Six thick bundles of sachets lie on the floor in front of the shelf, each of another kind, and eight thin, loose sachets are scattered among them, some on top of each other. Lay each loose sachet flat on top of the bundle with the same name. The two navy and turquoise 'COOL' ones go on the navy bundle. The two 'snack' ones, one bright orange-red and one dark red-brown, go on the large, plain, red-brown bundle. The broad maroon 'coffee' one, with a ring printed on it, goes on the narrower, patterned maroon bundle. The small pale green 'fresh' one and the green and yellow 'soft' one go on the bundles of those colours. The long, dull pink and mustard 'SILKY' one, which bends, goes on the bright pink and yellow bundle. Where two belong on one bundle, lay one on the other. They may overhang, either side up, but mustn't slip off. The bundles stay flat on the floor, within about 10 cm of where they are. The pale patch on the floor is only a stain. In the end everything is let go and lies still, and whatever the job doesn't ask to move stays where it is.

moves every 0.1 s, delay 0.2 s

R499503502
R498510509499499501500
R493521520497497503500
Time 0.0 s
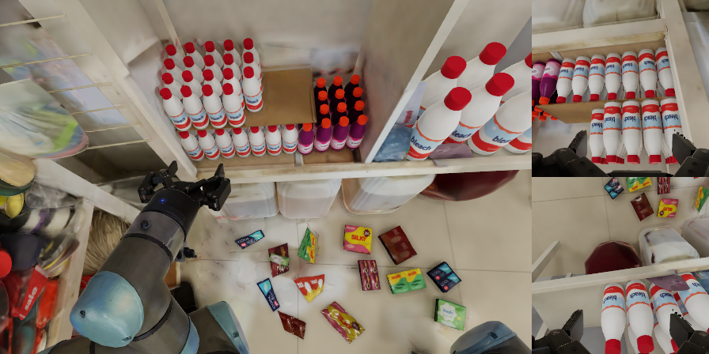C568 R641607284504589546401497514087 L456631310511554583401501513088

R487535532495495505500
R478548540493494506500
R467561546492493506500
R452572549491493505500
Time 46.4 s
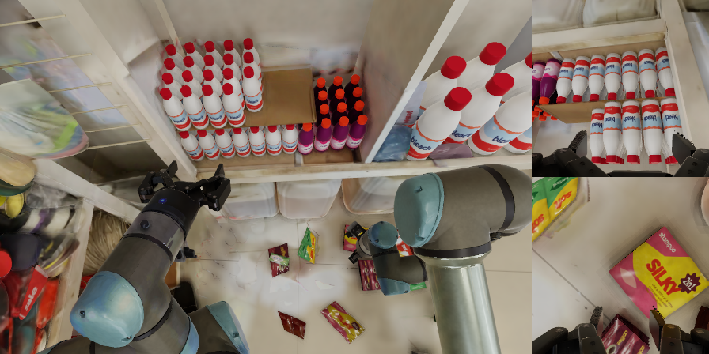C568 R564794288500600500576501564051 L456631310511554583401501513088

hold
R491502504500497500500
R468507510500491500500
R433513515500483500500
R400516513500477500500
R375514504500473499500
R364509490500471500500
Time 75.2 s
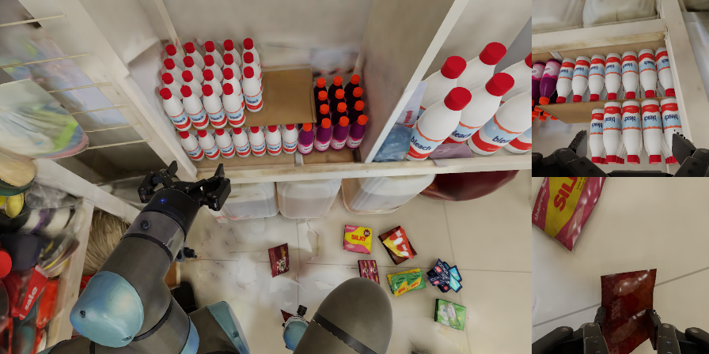C568 R503799225500600500462500407044 L456631310511554583401501513088

hold
R502500505
R507500516500504500490
R515500533500509500490
R525499550500515500490
R535499564500518500490
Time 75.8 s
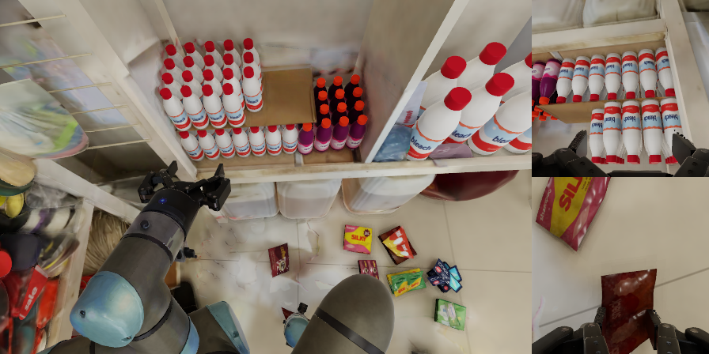C568 R504799229500600500460500408044 L456631310511554583401501513088

R547499573500522500490
R558499578500524500490
R569498579500527500490
R579498576500528500490
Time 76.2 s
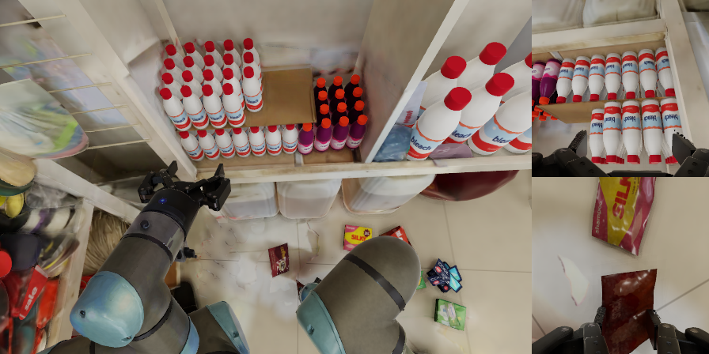C568 R518799252500600500440500420044 L456631310511554583401501513088

R588498571500530500490
R595498562500530500490
R598498552500529500490
R598498541500528500490
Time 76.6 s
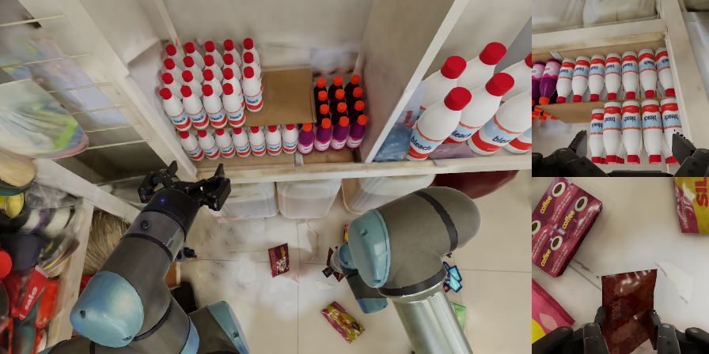C568 R547798279500600500415500447044 L456631310511554583401501513088

R594498530500526500490
R587498521500524500490
R576498512500521500490
R563498507500517500490
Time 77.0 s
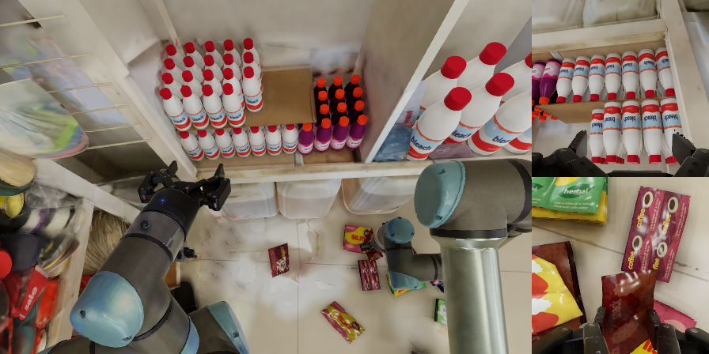C568 R586797294500600500402500483044 L456631310511554583401501513088

R547499502500513500490
R529499501500508500490
R513500500500504500490
R503500500
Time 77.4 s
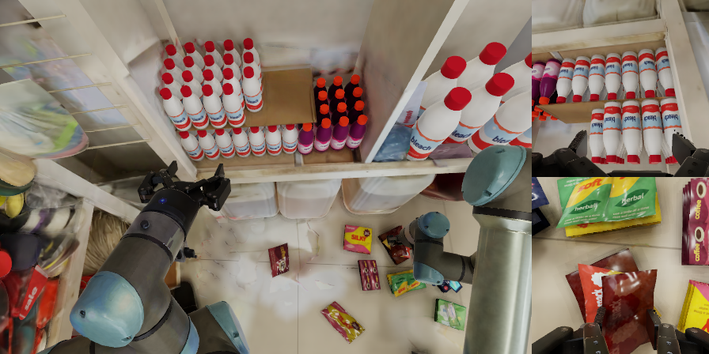C568 R605797296500600500400500501044 L456631310511554583401501513088

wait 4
R500504500
R500509500
R500508500
R500507500
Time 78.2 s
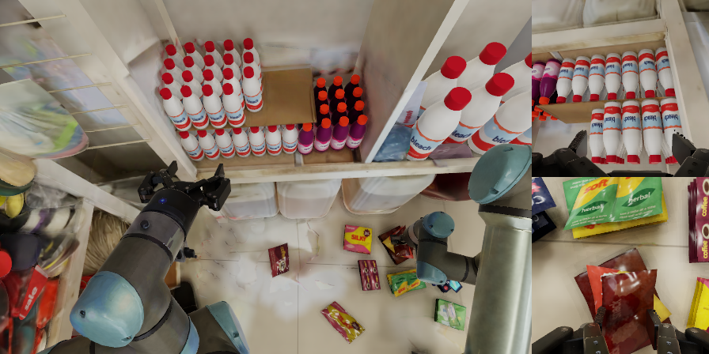C568 R605797296500600500400500502044 L456631310511554583401501513088

R500505500
R500506499500500500526
R500504499500500500526
R500501499500500500526
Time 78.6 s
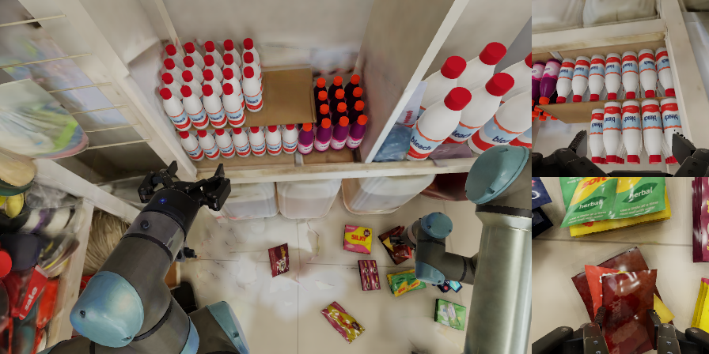C568 R605800296500600500400500502044 L456631310511554583401501513088

R500499500500500500514
R496485495499500500519
R492471492500500500517
R492474493500499500517
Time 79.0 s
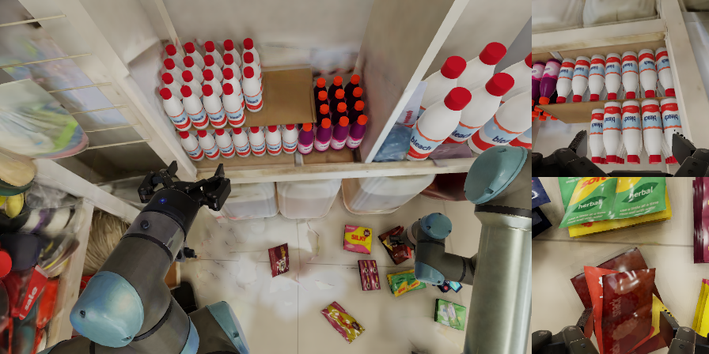C568 R605799296500600500400500502070 L456631310511554583401501513088

R495489497
hold
hold
hold
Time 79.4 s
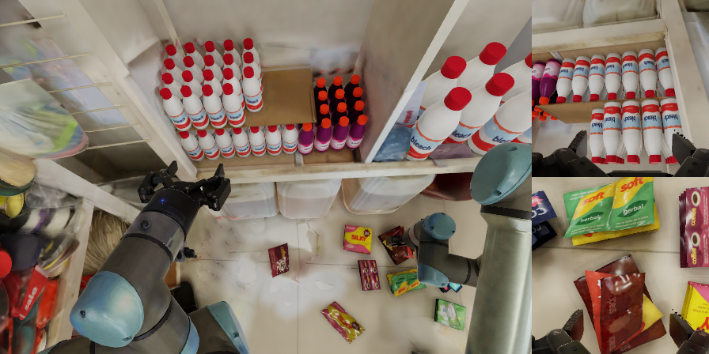C568 R604793294500600500400500501087 L456631310511554583401501513088

hold
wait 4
R493501498500499500500
R476503491500495500500
R452506480500489500500
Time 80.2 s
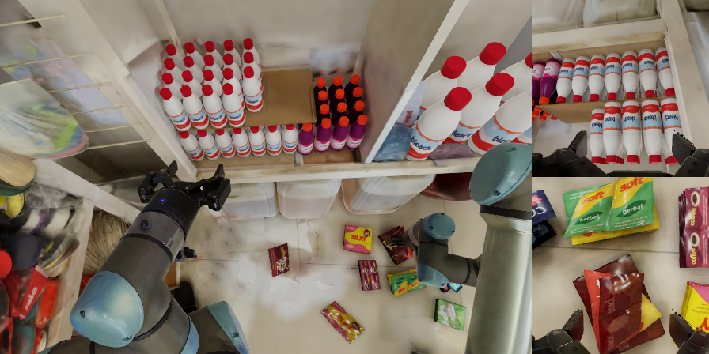C568 R603793294500600500400500501087 L456631310511554583401501513088

R430509465499482500500
R417511451499478500500
R412511437499475500500
R415511424500473500500
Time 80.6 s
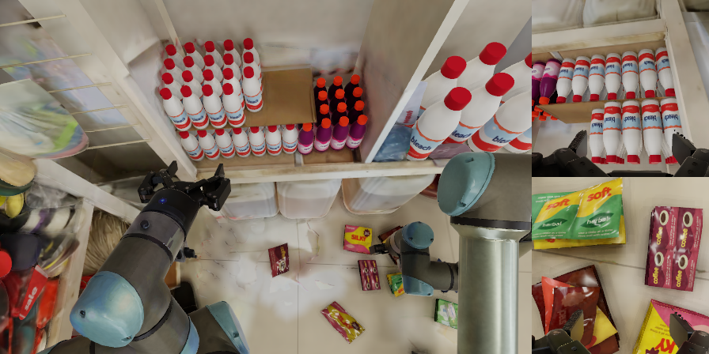C568 R581795284500600500402500481087 L456631310511554583401501513088

R424510415500472500500
R437509412500473500500
R451508415500476500500
R465506424500479500500
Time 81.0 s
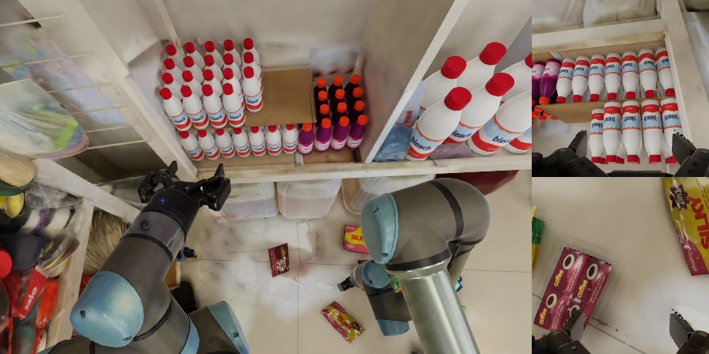C568 R555799260500600500412500453087 L456631310511554583401501513088

R478504439499484500500
R489502461499490499500
R496501483499496499500
R500501495
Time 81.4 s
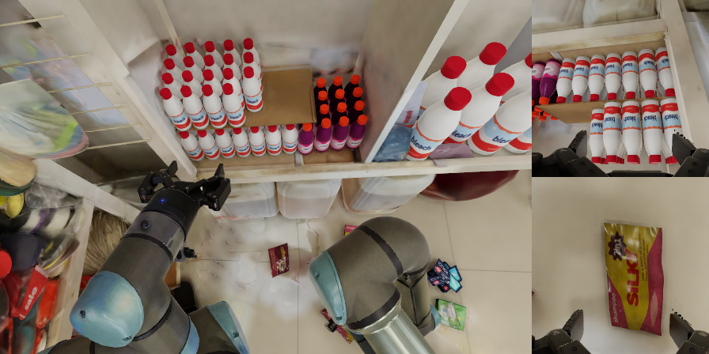C568 R542801234500600500426500432087 L456631310511554583401501513088

hold
hold
hold
R504505497
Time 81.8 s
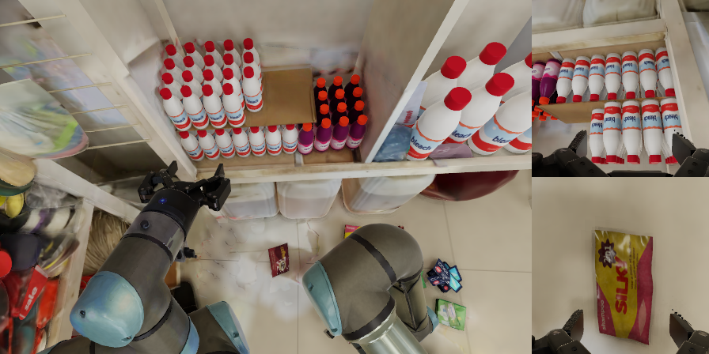C568 R541801232500600500428500431087 L456631310511554583401501513088

R507509494
R506508495
R505508496
R506510496
R508513494
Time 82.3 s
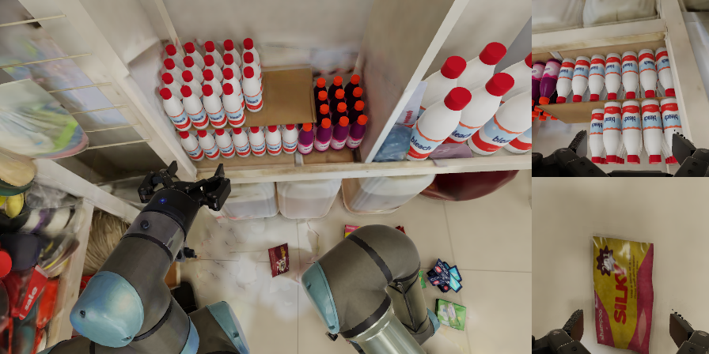C568 R543803230500600500428500430087 L456631310511554583401501513088

R508513495
R506513497
R505513497
R503511499
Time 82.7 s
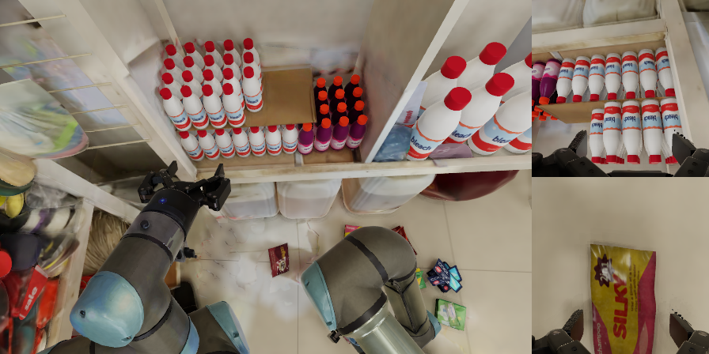C568 R545808227500600499428500430087 L456631310511554583401501513088

R502509500
R501507501
R501506501
R501504501
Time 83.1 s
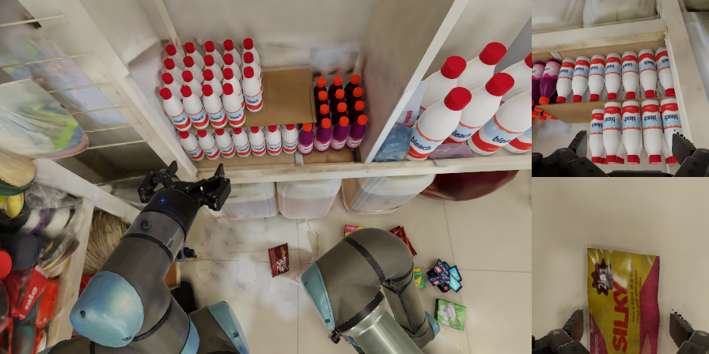C568 R546811227500600500428500430087 L456631310511554583401501513088

R501503501
R502502501
R502502501
R501502501500500500479
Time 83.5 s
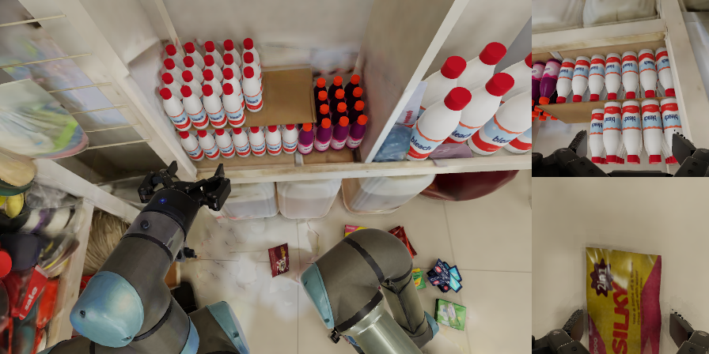C568 R546813227500600500428500430087 L456631310511554583401501513088

R501501501500500500479
R501501501500500500481
hold
R501499501
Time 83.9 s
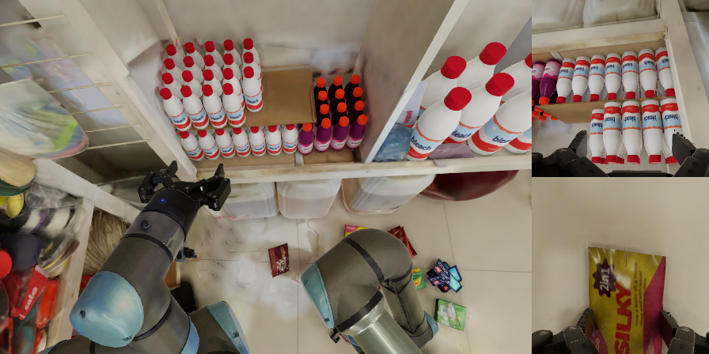C568 R546813227500600500429500430066 L456631310511554583401501513088

R501497501
R501496500
R500495501
R500496501501501501488
R499497502501501501488
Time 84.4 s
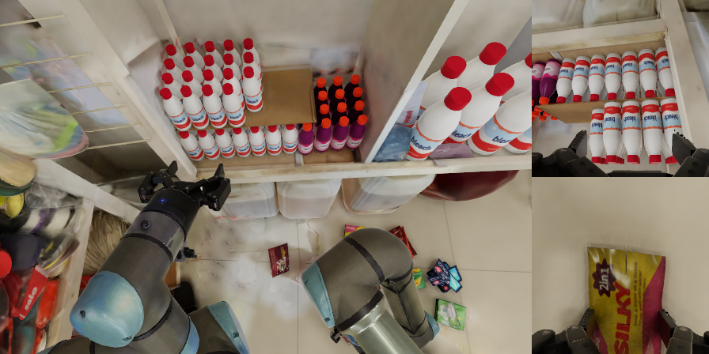C568 R546812227501600499428500430066 L456631310511554583401501513088

R500497501500501500489
R501497500499500500494
R500489500500500500494
R500483500500500500495
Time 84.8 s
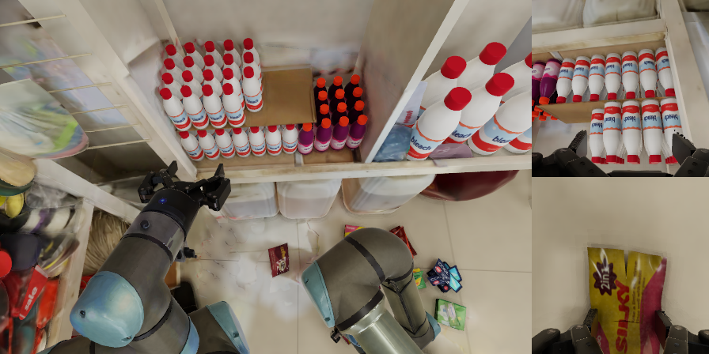C568 R546811227500600500428500431060 L456631310511554583401501513088

R500469501
R500460500
R501453507
R503453513
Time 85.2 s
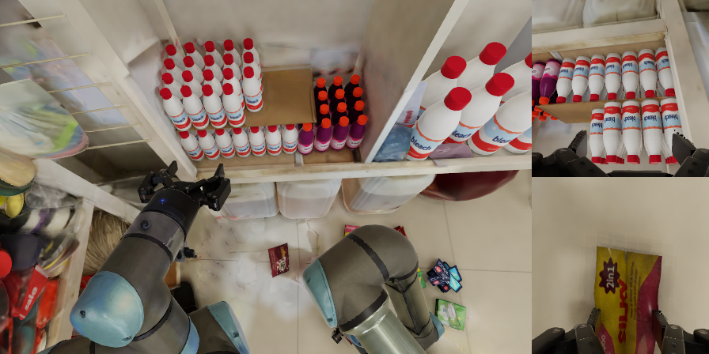C568 R546802227500600499428500431055 L456631310511554583401501513088

R503470512
R501487506
hold
hold
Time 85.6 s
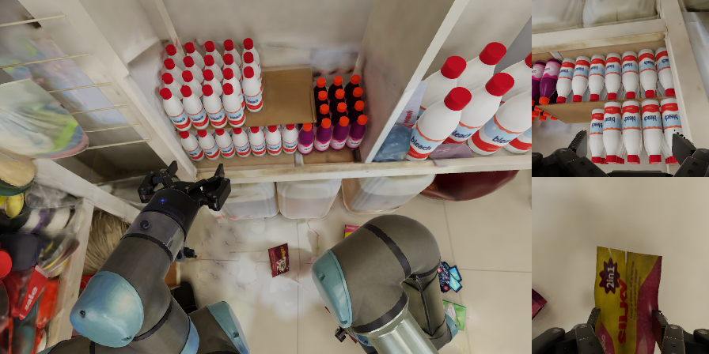C568 R547790230500600500428500431055 L456631310511554583401501513088

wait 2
R500502509500502500500
R500509535500508500500
R502516571500516500500
R509520605501524500500
R523517625501528500500
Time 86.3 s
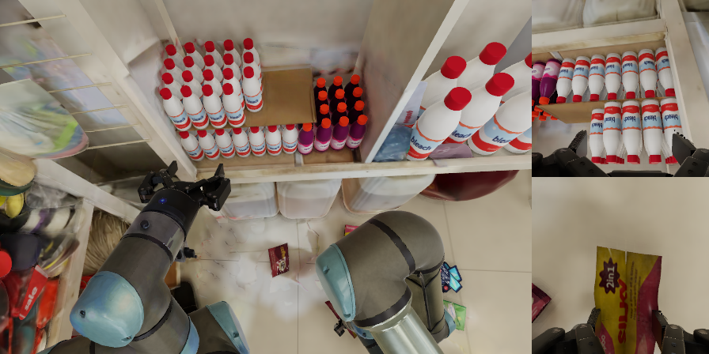C568 R547793241500600499422500437055 L456631310511554583401501513088

R538511633501529500500
R550503626500527500500
R551497603500522500500
R539495567500515500500
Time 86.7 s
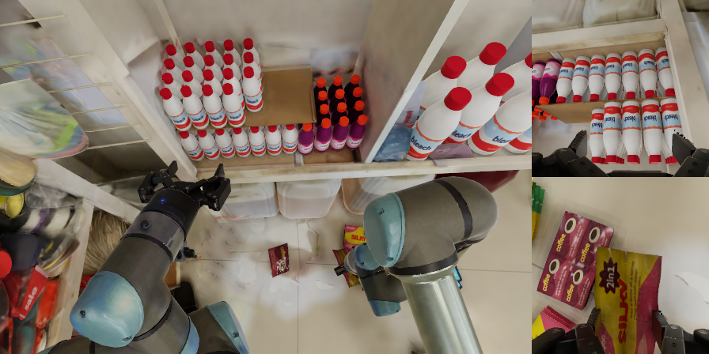C568 R559798286500600500405500468055 L456631310511554583401501513088

R519497530500507500500
R505499509
R501499502
hold
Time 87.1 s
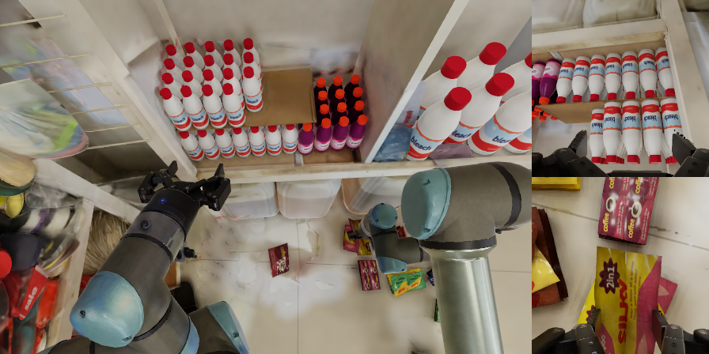C568 R569798303500600499402500481055 L456631310511554583401501513088

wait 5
R500504500
R500507500
R500511500
R500512499
R500511499
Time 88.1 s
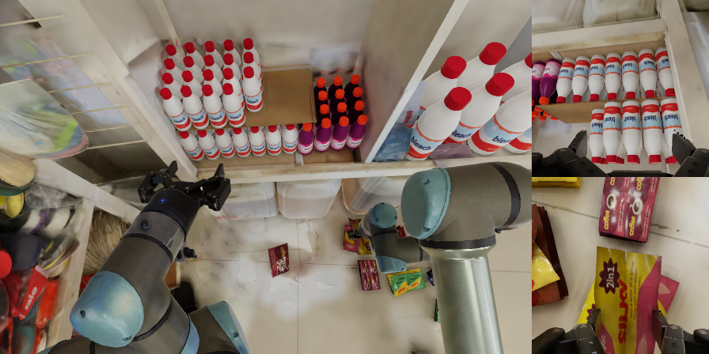C568 R569798303500600500402500481055 L456631310511554583401501513088

R500509499
R500506499500500500533
R500504499500500500533
R500502499500500500531
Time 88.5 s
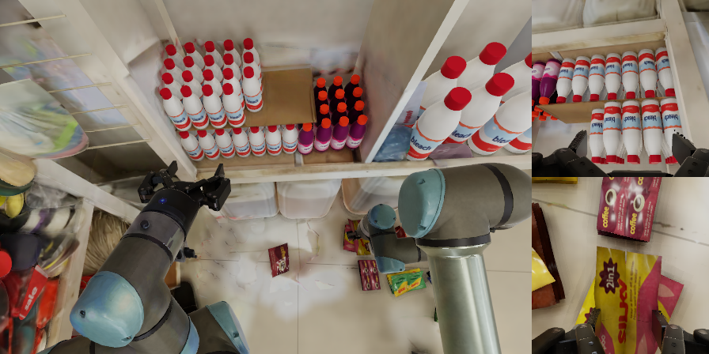C568 R569802303500600500402500481056 L456631310511554583401501513088

R500501499500500500518
R494486498500500500505
R489472497
R489474498
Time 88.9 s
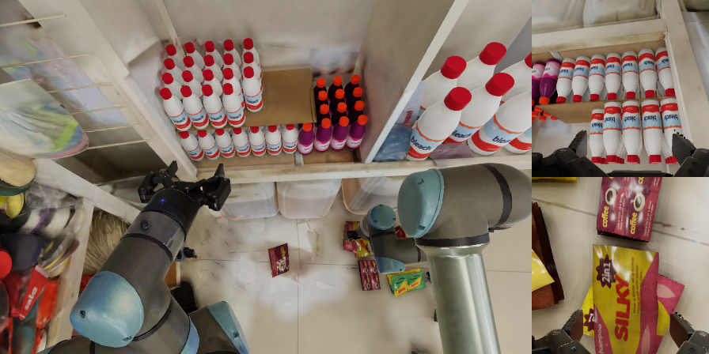C568 R569802303500600500402500481087 L456631310511554583401501513088

R493489499
R497500499
R497500499
R497500499
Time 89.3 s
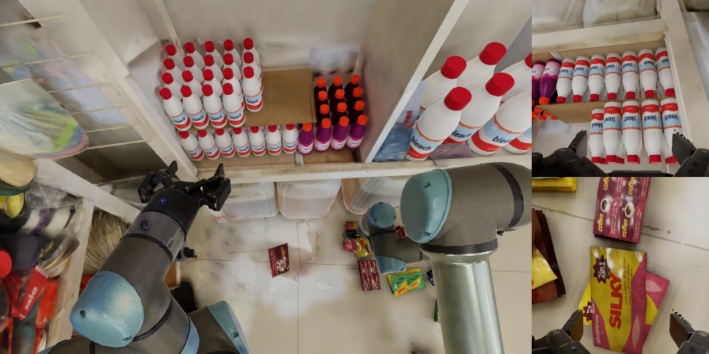C568 R567795303500600500402500481087 L456631310511554583401501513088

R498500499
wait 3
R492501501
R470504502500501500500
R439509503500502500500
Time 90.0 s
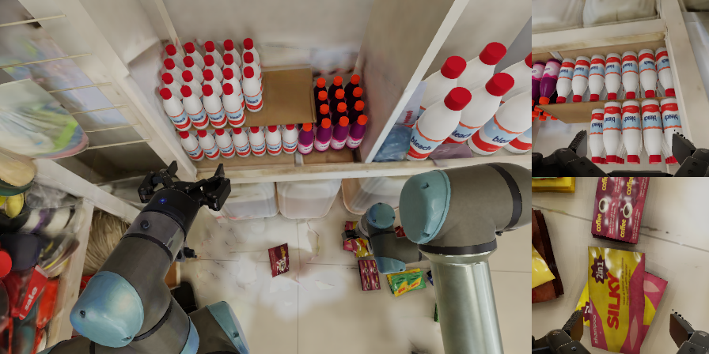C568 R566795303500600500402500481087 L456631310511554583401501513088

R409512498500504500500
R388513490500505500500
R376511477500505500500
R376508465500505500500
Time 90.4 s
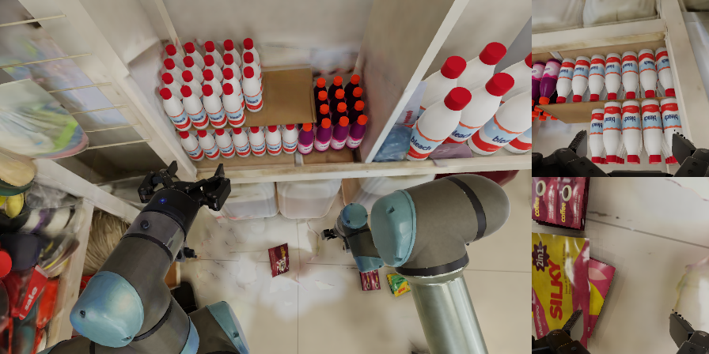C568 R542798303500600500401500484087 L456631310511554583401501513088

R387505457500504500500
R410503458500504500500
R443502469
R475501485
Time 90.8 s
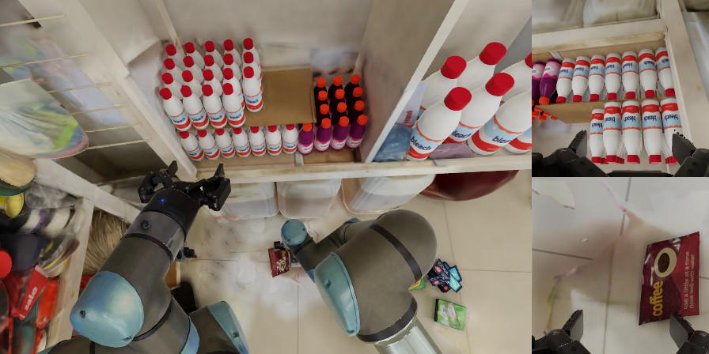C568 R495801289500600500400500490087 L456631310511554583401501513088

R495501496
hold
hold
hold
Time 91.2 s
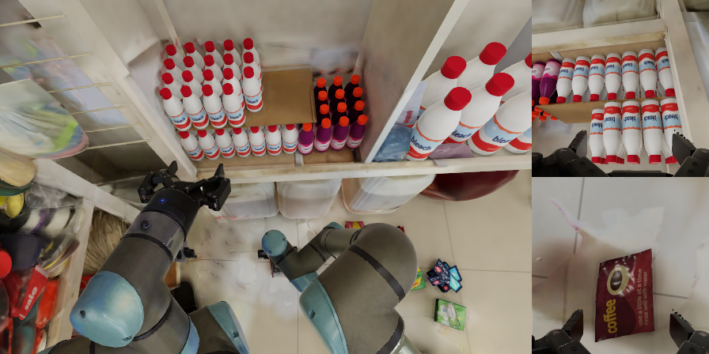C568 R489801286500600500400500491087 L456631310511554583401501513088

R501505498
R501510497
R500513497
R499513497
R499513497
R500513497
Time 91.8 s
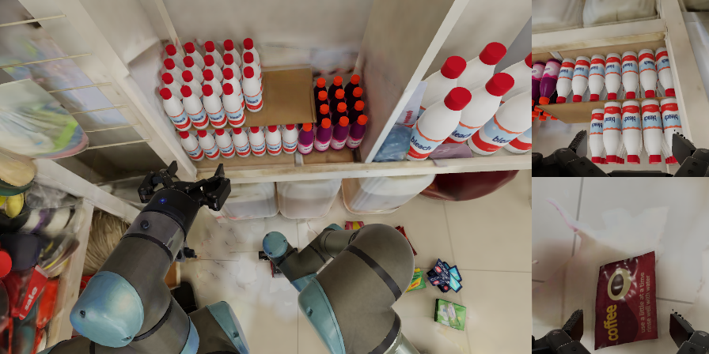C568 R489805285500600500400500491087 L456631310511554583401501513088

R499513498
R499512498
R499511499
R500509499
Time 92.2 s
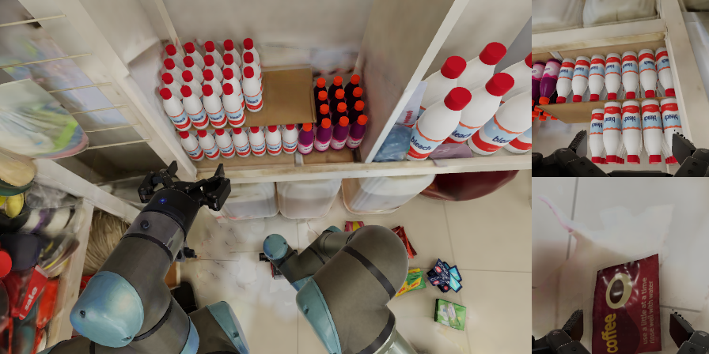C568 R489809284500600500400500491087 L456631310511554583401501513088

R500507500
R500505500
R499504500
R499503500
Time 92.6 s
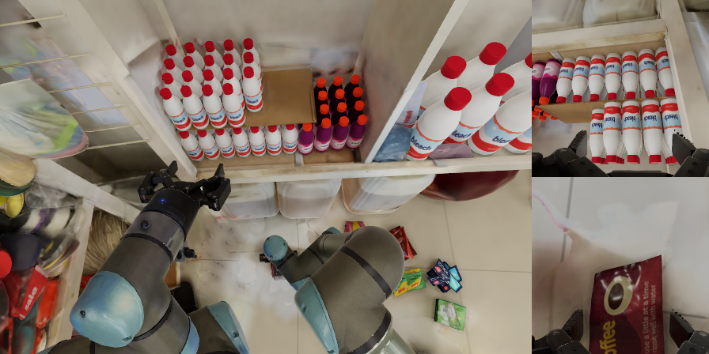C568 R489812284500600500400500491087 L456631310511554583401501513088

R499502500
R500502500
R500501500500500500471
R500501500500500500471
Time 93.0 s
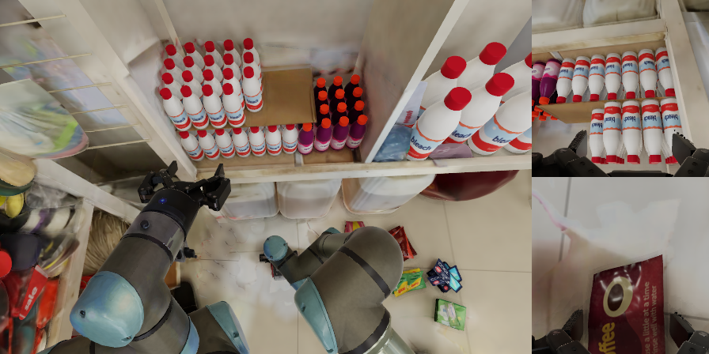C568 R489813284500600500400500491087 L456631310511554583401501513088

R500500500500500500473
R500500500500500500487
R500499500500500500490
R500499500500500500490
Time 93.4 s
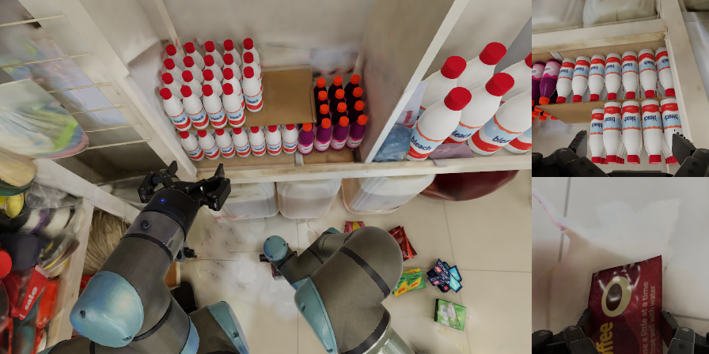C568 R489813284500600500400500491068 L456631310511554583401501513088

R500492500500500500490
R500486500
R499467501
R499453501
R506442500
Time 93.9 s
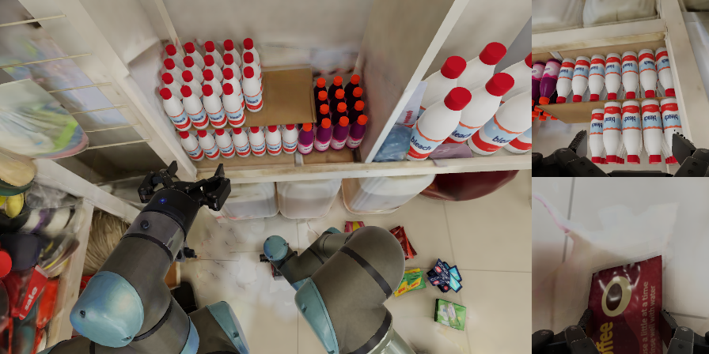C568 R489809283500600500400500491068 L456631310511554583401501513088

R515443498
R513464499
R507483503
R501499504
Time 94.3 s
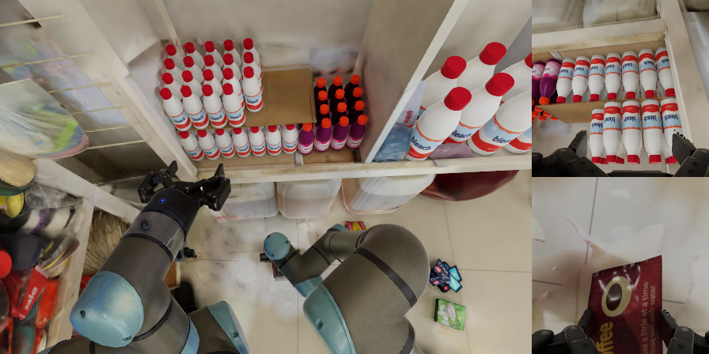C568 R492790282500600500400500491068 L456631310511554583401501513088

R502500503
R502500503
R502500503
R501500502
hold
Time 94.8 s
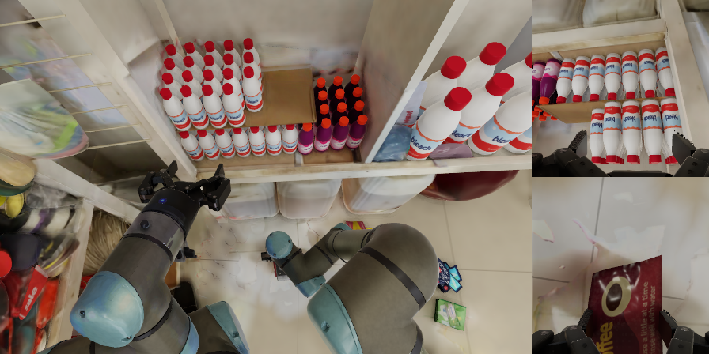C568 R492790283500600500400500491068 L456631310511554583401501513088

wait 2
R507502502
R526509505
R554519508500502500490
R580526508
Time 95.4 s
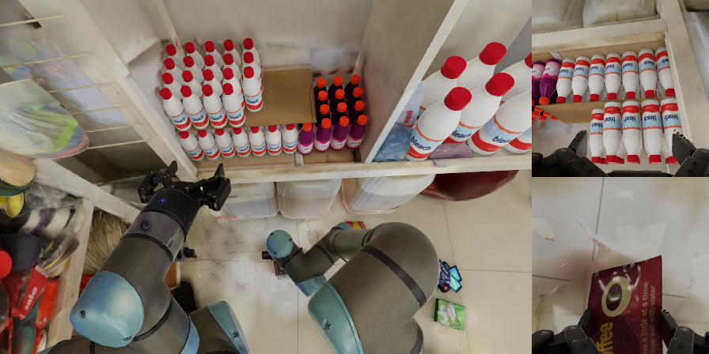C568 R495790284500600500400500491068 L456631310511554583401501513088

R598527503499503500490
R607524494499503500490
R609518483500504500490
R604511473500504500490
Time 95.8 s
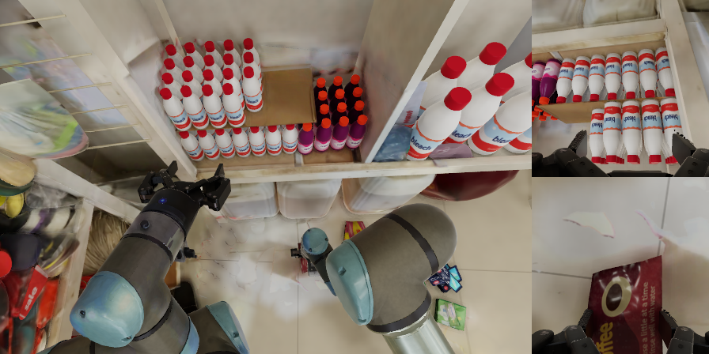C568 R528799285500600500400500495068 L456631310511554583401501513088

R594502466500503500490
R579495464499503500490
R562490465500503500490
R544490472
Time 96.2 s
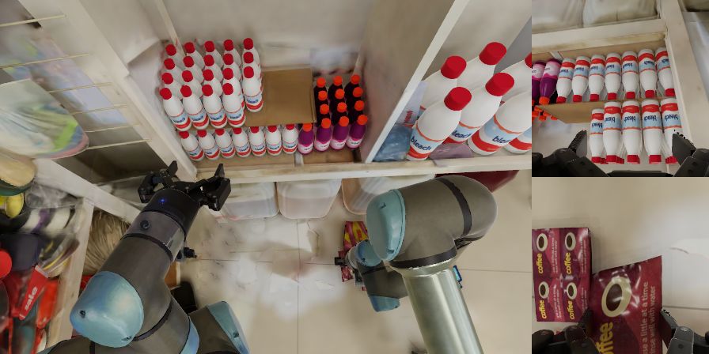C568 R563801274500600500400500499068 L456631310511554583401501513088

R526492481
R510496492
R502499497
hold
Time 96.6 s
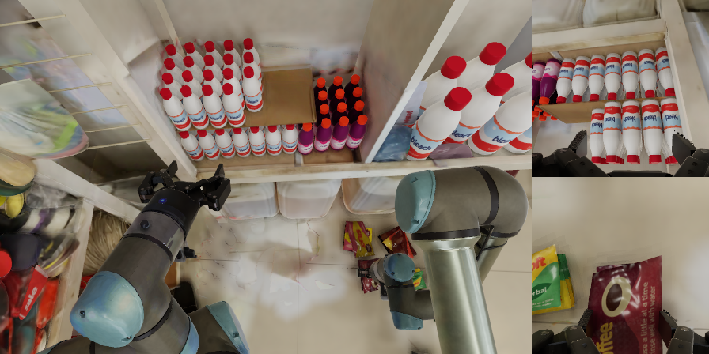C568 R575798267500600500400500501068 L456631310511554583401501513088

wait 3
R500505499
R500510499
R500509500
R500509500
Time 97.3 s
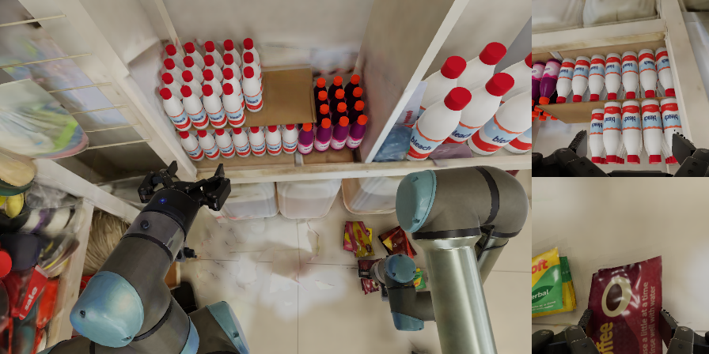C568 R575800267500600500400500501068 L456631310511554583401501513088

R500509500
R500510500
R500507501
R500506501
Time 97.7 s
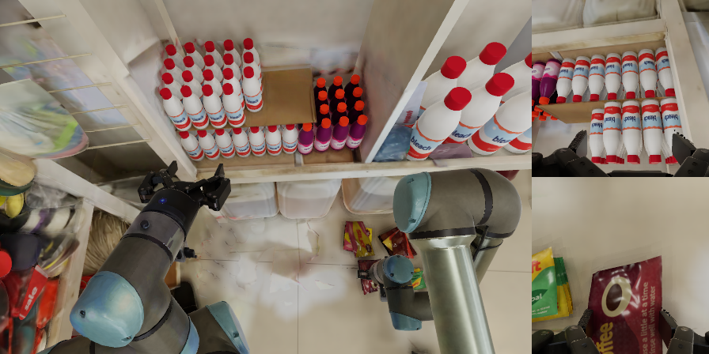C568 R575803267500600500400500501068 L456631310511554583401501513088

R500505500500500500520
R500503500500500500520
R500500500500500500520
R500499500500500500509
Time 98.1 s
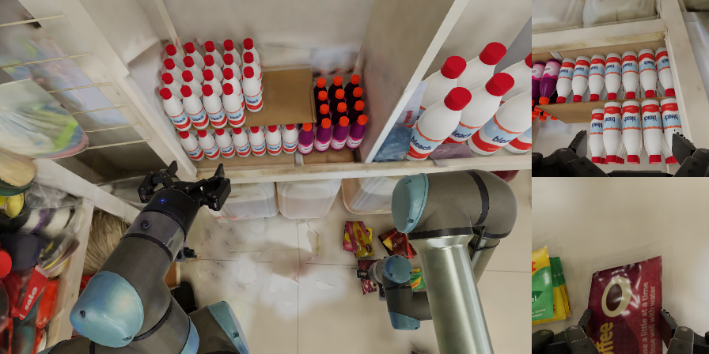C568 R575805267500600500400500501078 L456631310511554583401501513088

R500486500
R500473500
R500476501
R500489501
